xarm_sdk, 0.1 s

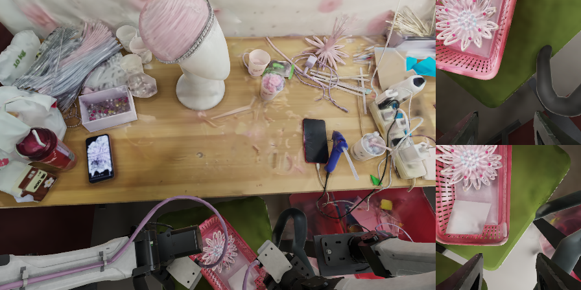R -36 -172 6, 20 13 -97, 63 -78 2, 42. L 15 92 -3, -16 -13 -98, -79 62 5, 42. Camera 57 0 723, 35 -6 -94, -7 -100 4
right.set_servo_cartesian([-35.9, -171.9, 5.5, 178.8, -13.8, 39.3])
right.set_gripper_position(396)
left.set_servo_cartesian([15.2, 92.3, -3.3, 177.3, -11.5, -127.6])
left.set_gripper_position(402)

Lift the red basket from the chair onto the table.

right.set_servo_cartesian([-42.6, -173.8, -18.8, 180.2, -13.6, 37.5])
right.set_gripper_position(409)
left.set_servo_cartesian([9.2, 79.7, -24.1, 179.8, -12.4, -133.5])
left.set_gripper_position(411)
